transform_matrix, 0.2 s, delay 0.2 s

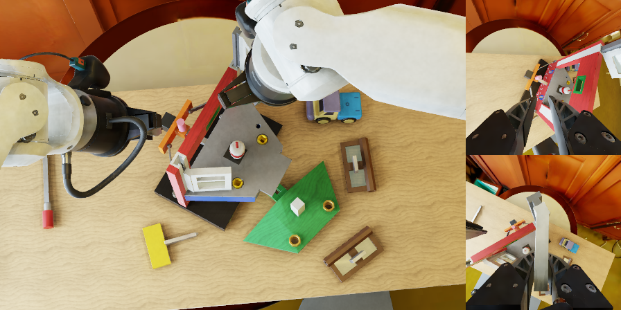R 416 -69 325, 23 8 -97, 39 -92 2, 10. L 399 97 259, 17 -49 -86, -17 -87 46, 20. Camera 110 14 1064, 29 -4 -96, -12 -99 0
right matrix: 0.892 0.390 0.228 0.416 0.382 -0.921 0.079 -0.069 0.240 0.017 -0.971 0.325; gripper: 0.010
left matrix: 0.970 -0.174 0.168 0.399 -0.071 -0.870 -0.489 0.097 0.231 0.462 -0.856 0.259; gripper: 0.020

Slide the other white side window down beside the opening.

right matrix: 0.892 0.392 0.228 0.415 0.384 -0.920 0.078 -0.068 0.240 0.018 -0.971 0.312; gripper: 0.000
left matrix: 0.970 -0.173 0.169 0.399 -0.070 -0.870 -0.488 0.097 0.231 0.462 -0.856 0.259
